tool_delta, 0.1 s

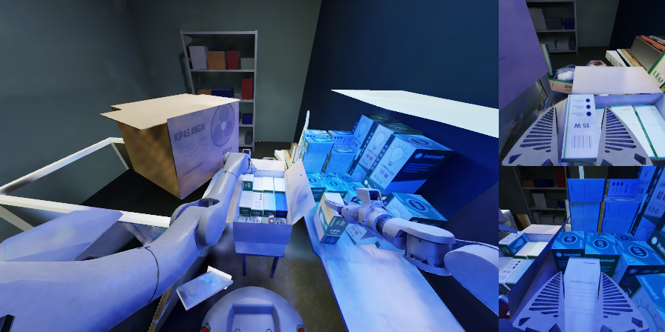R 391 508 431, 1 56 83, 100 1 -1, 71. L -5 574 753, 8 67 74, 99 1 -12, 91. Base. Camera 716, 0 58 81, 100 0 0

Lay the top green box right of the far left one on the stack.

R500500500500500500497 L498500506500500500501 B500500500
